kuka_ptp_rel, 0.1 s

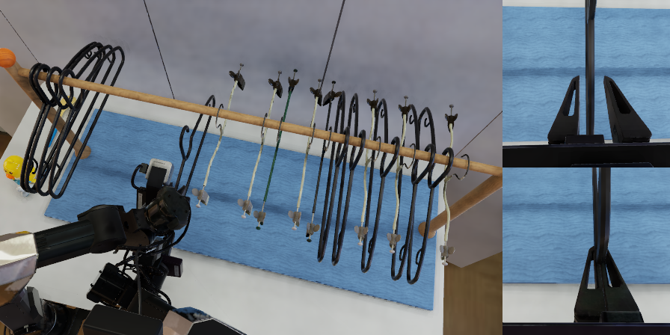R joints 78 128 -89 23 -63 59, 241 68 88, 92 0 -39, 1 -100 0, 4. L joints -53 108 -91 37 38 -41, 327 68 176, 76 0 -64, 1 -100 1, 27. Camera 51 -167 982, 41 10 -91, 24 -97 0

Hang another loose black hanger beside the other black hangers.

R: GRIP(0.0)
L: PTP_REL {A1 0.16, A2 0.12, A3 0.07, A4 -0.09, A5 -0.12, A6 0.05}
L: GRIP(0.0)
